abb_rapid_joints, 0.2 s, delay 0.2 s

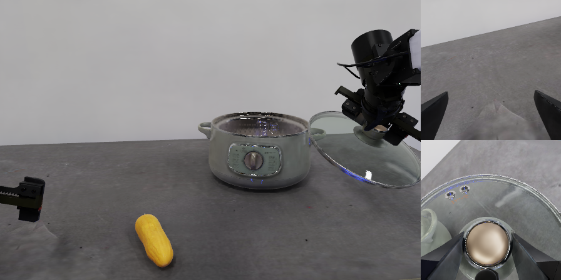R joints 3 67 43 -14 24 49, 348 -358 167, 71 -38 -59, -67 -62 -40, 45. L joints 0 5 0 -7 4 11, 238 290 127, 97 -6 -24, -10 -98 -17, 88. Camera -335 34 365, 95 -10 -29, -10 -99 0
T_ROB_R: MoveAbsJ [2.8,66.9,43.0,-14.1,24.3,48.6], vmax, fine, tool0;
T_ROB_R: g_MoveTo 45.2;
T_ROB_L: MoveAbsJ [-0.2,5.1,0.0,-7.0,3.5,10.5], vmax, fine, tool0;
T_ROB_L: g_MoveTo 88.2;

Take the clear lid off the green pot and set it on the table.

T_ROB_R: MoveAbsJ [3.7,71.4,48.4,-24.1,34.3,48.9], vmax, fine, tool0;
T_ROB_R: g_MoveTo 0.0;
